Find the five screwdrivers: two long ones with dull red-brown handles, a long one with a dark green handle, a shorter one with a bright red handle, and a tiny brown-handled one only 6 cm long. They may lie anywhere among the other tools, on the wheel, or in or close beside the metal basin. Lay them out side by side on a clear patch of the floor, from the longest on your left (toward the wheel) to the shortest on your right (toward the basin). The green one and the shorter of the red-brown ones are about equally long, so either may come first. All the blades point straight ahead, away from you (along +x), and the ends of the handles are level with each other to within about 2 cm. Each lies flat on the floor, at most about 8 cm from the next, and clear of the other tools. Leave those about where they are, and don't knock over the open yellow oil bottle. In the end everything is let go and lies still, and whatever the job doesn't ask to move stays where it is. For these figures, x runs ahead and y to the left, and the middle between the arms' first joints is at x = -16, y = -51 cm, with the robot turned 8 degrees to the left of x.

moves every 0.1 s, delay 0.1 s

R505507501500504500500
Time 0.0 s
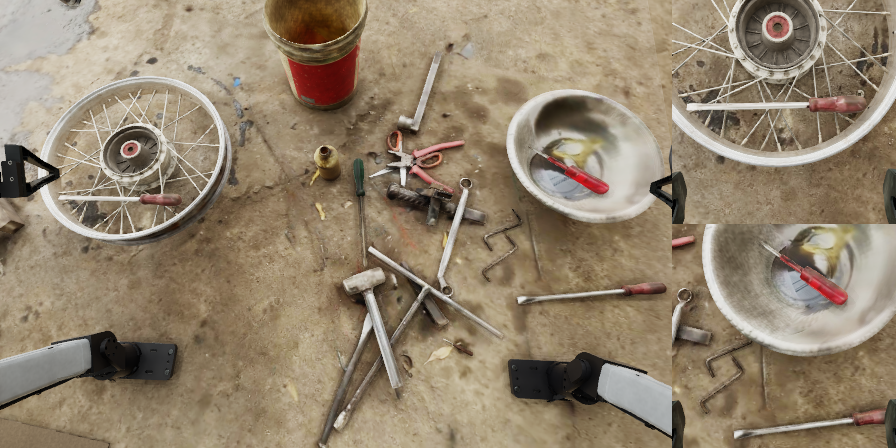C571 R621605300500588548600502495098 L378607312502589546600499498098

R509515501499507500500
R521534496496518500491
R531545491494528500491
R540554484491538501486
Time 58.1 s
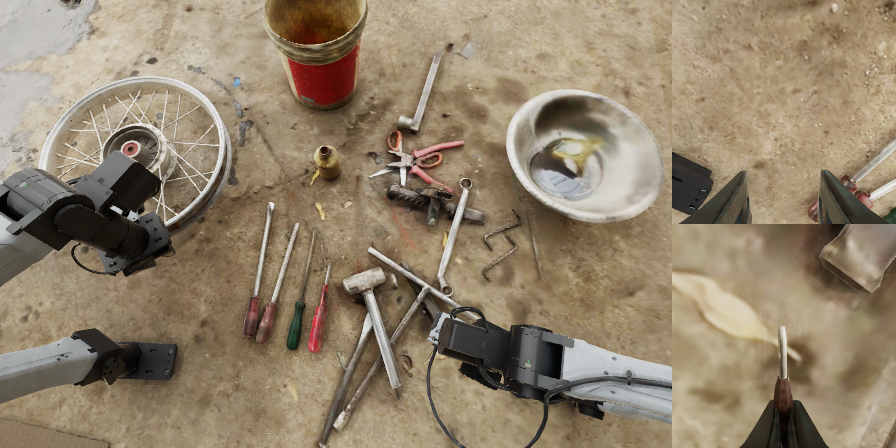C571 R564670245502600499546500589007 L415647287497600500584503555035

R474476499500514500500
R459487499500523500500
R438494498500536499500
R425495499501546500500
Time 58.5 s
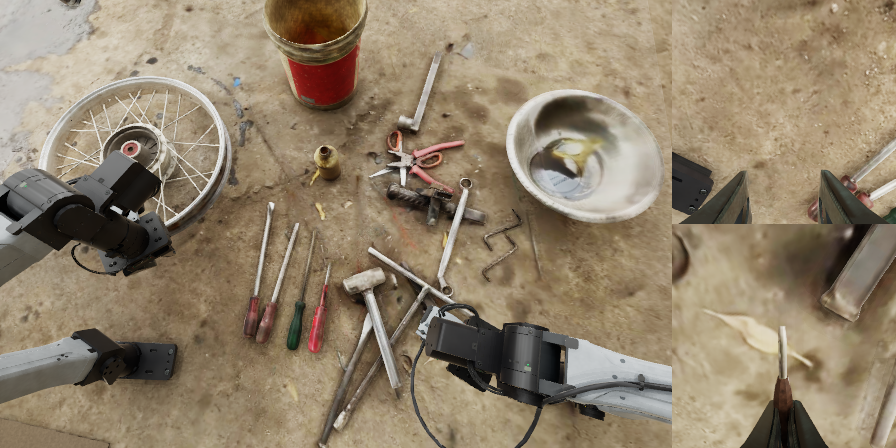C571 R552666245503600499559499581007 L415647287497600500584503555035

R416494500502554501500
R417494500502558500500
R422493500502560499500
R426494499502561497500
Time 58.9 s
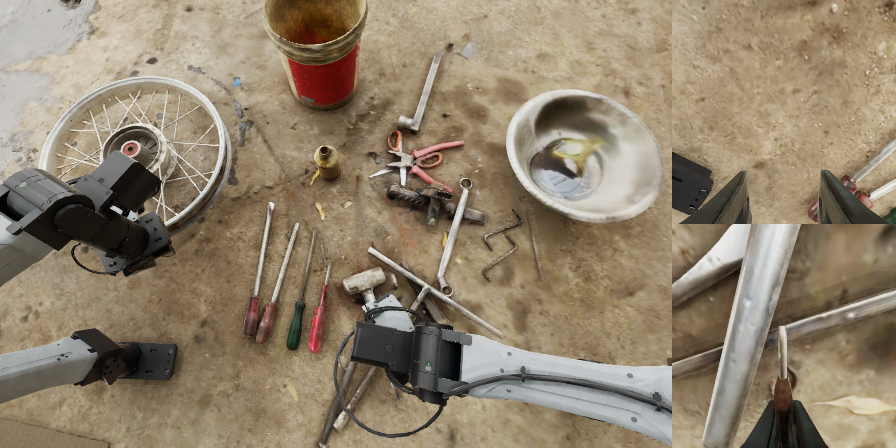C571 R522666245501600499590500543007 L415647287497600500584503555035

R437494498502555497500
R447495498502550497500
R467495498501538497500
R478495499501529498500
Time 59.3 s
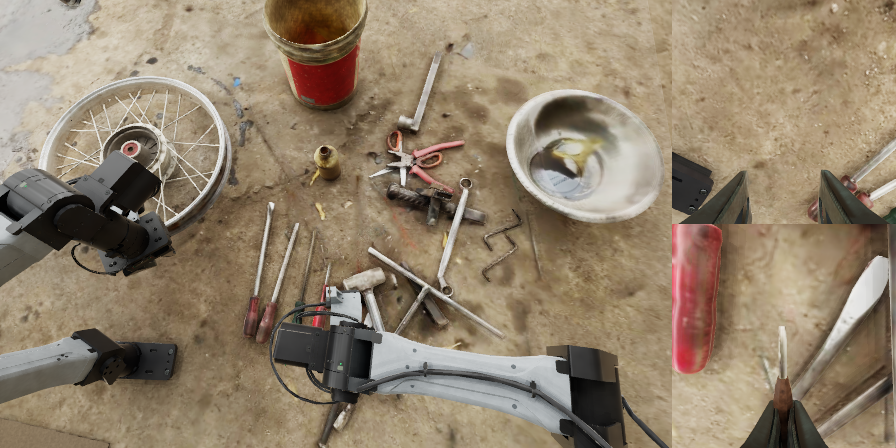C571 R497666245498600499600502497007 L415647287497600500584503555035

R492503499501518498500
R496511498501511499500
R500524498501507499500
R501535498501504499500
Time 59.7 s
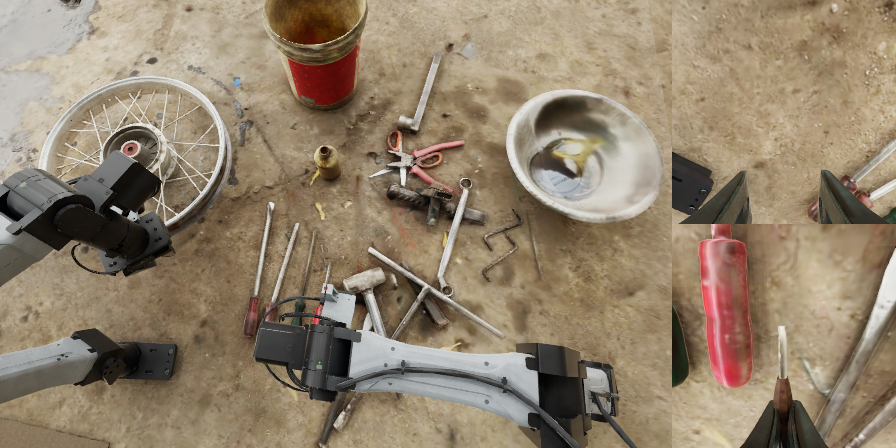C571 R494668245498600499599502484007 L415647287497600500584503555035

R502535498501503498500
R500530498
R498518498502502500500
R498510498
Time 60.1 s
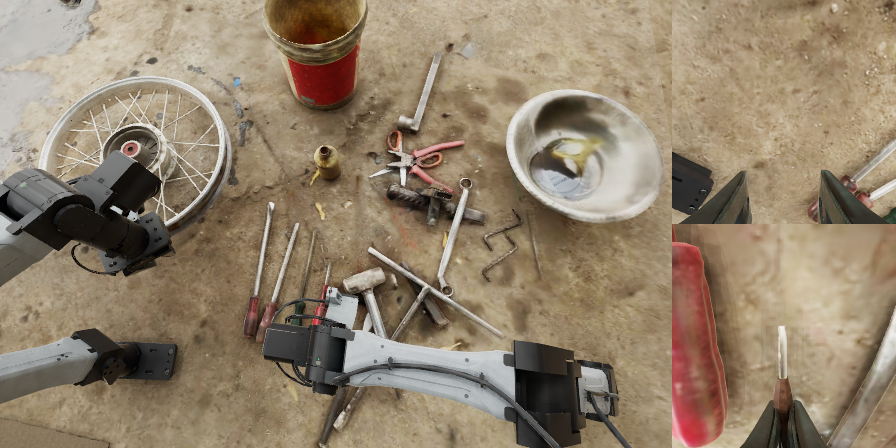C571 R496678245501600499598499482007 L415647287497600500584503555035

R498508498
R501511498501501499500
R503511498501501498500
R503508498501501498500
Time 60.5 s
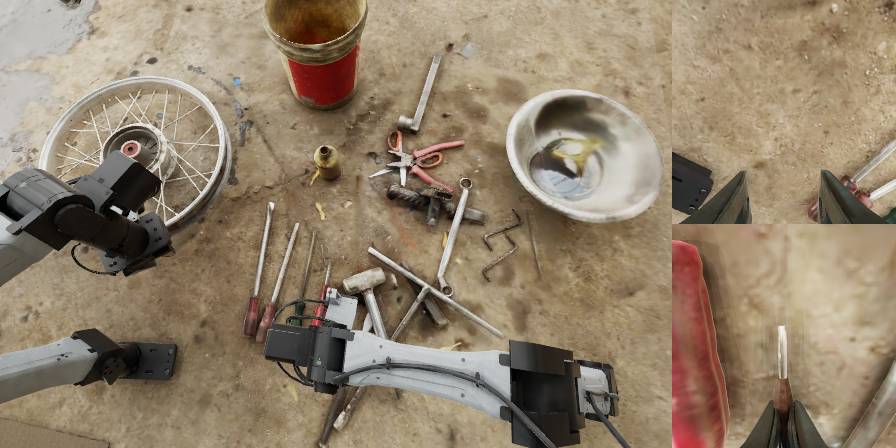C571 R495680245499600499598500482007 L415647287497600500584503555035

R502505498
R502503498
R502503498
R502503498
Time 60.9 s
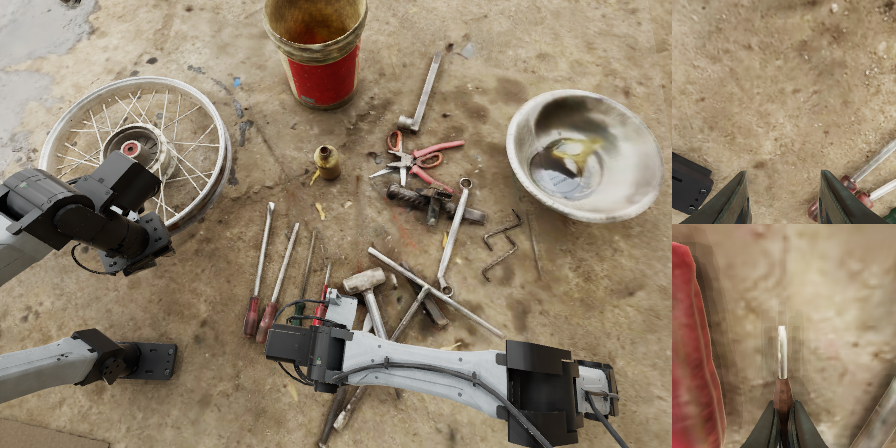C571 R495681245499600499598500482007 L415647287497600500584503555035

R502503499
R502502499
R502501500
R502499501
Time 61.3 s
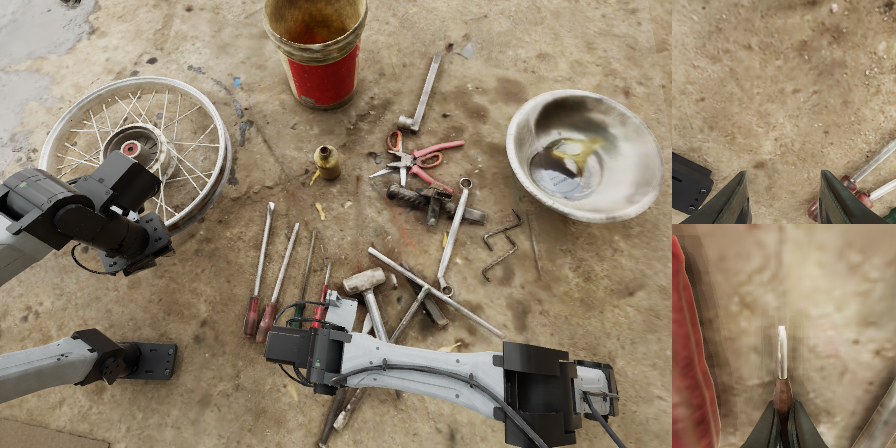C571 R495681244500600499598500482007 L415647287497600500584503555035

R502499502
R502499502
R502499501
hold
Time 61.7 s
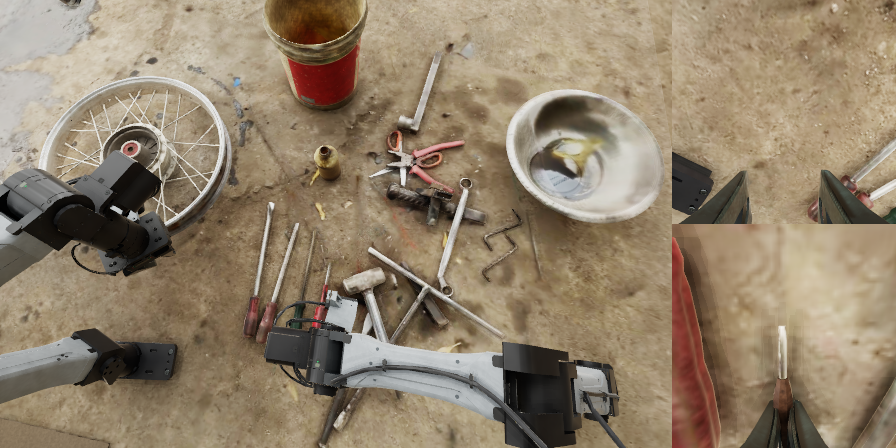C571 R495681244500600500598500481007 L415647287497600500584503555035

hold
hold
hold
hold
hold
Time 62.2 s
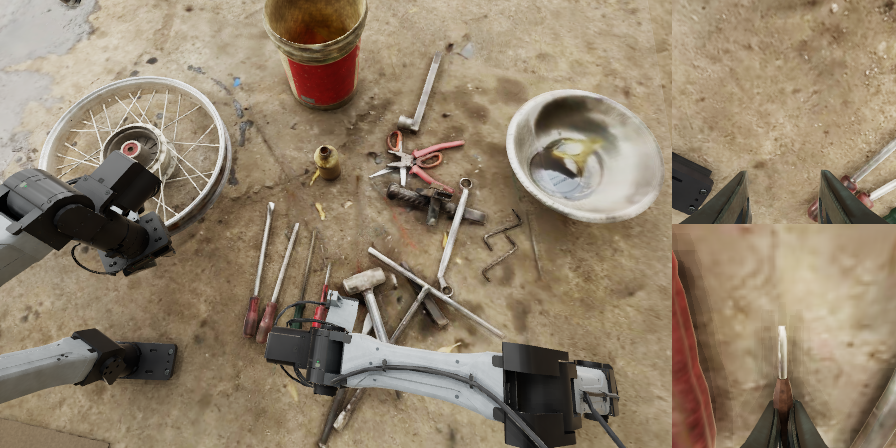C571 R496682244501600500598499481007 L415647287497600500584503555035

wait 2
R499498500500500500513
R499498500500500500513
R503490500500500498509
R507481499500500496500
